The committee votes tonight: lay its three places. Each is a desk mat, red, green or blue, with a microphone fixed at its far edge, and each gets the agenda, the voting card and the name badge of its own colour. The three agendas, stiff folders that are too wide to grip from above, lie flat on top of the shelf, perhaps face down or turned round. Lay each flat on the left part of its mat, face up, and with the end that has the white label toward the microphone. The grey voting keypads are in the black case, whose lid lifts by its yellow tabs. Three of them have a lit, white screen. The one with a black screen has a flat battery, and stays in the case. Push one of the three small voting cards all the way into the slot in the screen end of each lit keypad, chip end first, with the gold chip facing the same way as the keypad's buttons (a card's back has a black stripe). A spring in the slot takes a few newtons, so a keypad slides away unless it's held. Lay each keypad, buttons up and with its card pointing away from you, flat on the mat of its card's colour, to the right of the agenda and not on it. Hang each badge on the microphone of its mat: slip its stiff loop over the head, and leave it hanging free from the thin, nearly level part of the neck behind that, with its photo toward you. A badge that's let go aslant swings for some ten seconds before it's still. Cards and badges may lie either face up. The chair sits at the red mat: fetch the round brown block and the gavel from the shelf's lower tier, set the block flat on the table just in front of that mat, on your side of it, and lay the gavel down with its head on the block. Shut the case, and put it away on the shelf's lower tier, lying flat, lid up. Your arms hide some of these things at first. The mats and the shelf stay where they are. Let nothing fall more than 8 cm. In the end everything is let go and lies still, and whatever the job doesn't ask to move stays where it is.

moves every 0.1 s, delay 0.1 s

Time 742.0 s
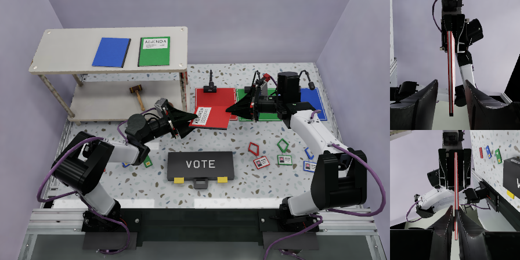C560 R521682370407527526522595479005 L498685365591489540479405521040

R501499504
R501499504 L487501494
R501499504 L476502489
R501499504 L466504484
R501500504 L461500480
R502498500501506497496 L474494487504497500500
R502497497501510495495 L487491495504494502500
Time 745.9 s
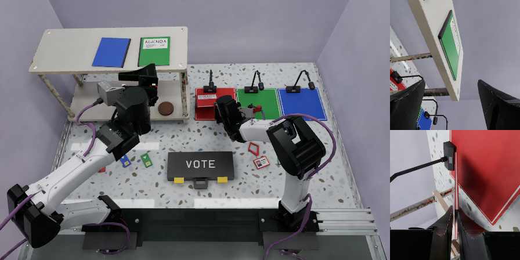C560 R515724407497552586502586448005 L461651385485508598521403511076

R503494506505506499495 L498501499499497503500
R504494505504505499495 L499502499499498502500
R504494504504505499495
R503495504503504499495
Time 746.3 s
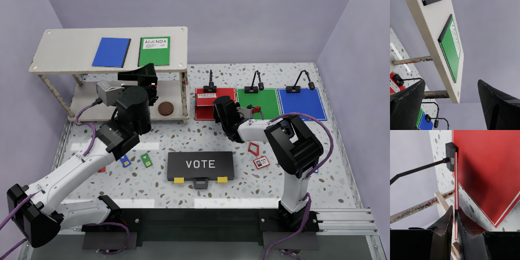C560 R515724407499550586501586450005 L460651385483508598522403512076

R503495504503504499495
R503496503503503499495
R502497502502503499495
R502499501
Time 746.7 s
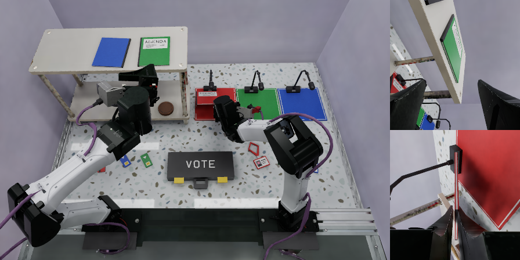C560 R516723409501548588500588452005 L460652385482509598523404513076

hold
hold
hold
hold
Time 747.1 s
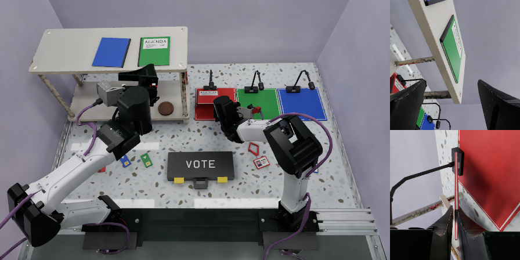C560 R516723409503547588500588453005 L460651385482509598523404513076

hold
R499506501
R499510503
R499510503
R500510503
R500506503
R500505503
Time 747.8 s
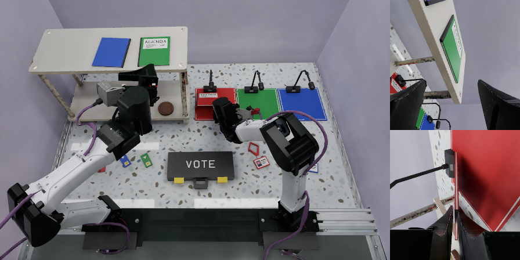C560 R516727409503548587500587451005 L460651385482509598523404513076

R501507503
R501508502
R501509502
R502507501
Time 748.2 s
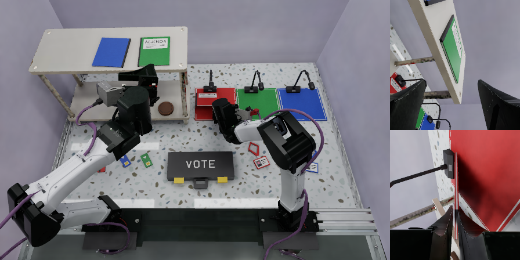C560 R515728410503547588499588453005 L460651385482509598523404513076

R503506500
R503506498
R503506498
R503506498
R503506498
R503506498
R502505498
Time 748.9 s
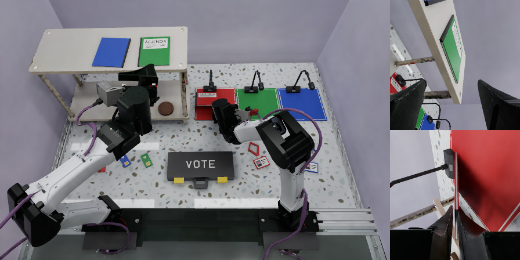C560 R515728410503547588499588453005 L460651385482509598523404513076

R502505497
R501505497
R501505497
R501505497
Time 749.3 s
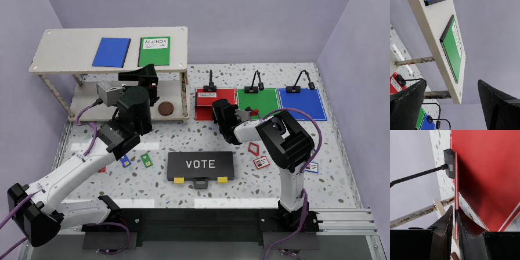C560 R515728410502546589499589454005 L460651385482509598523404513076

R501505497
R501505497
R501505498
R500504498
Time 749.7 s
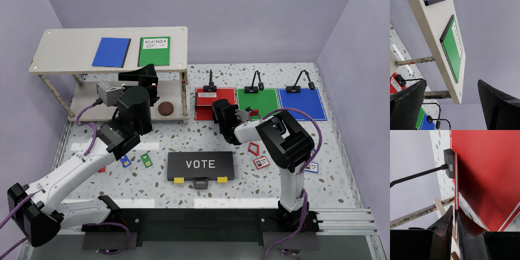C560 R515729410502546589499589454005 L460651385482509598523404513076

R500504498
R500504498
R501504498
R501504498
R500504498
R501504498
R501504498
R501504498
R501504498
R501503498498500499525
R501504498498500499525
R501502499499500499522
R499492504504501501500
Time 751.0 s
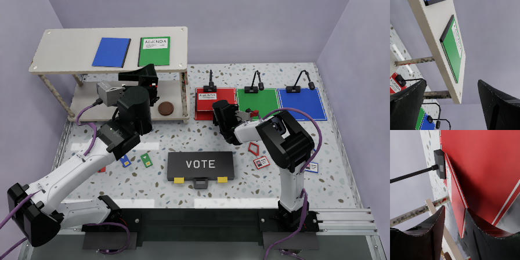C560 R516733408502552585502585448028 L460651385482509598523404513076

R499487507506501503500
R498487507506501503500
R499487507506501503500
R498492504505501502500
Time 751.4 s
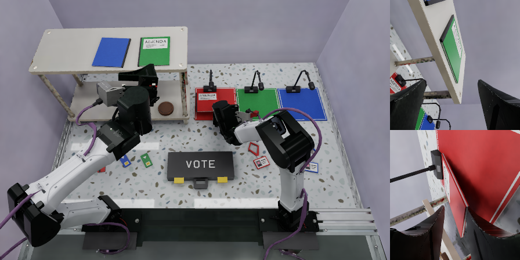C560 R516732408502551586502586449028 L460651385482509598523404513076

R499499500504501502500
R500507495
R502514492
R501514488
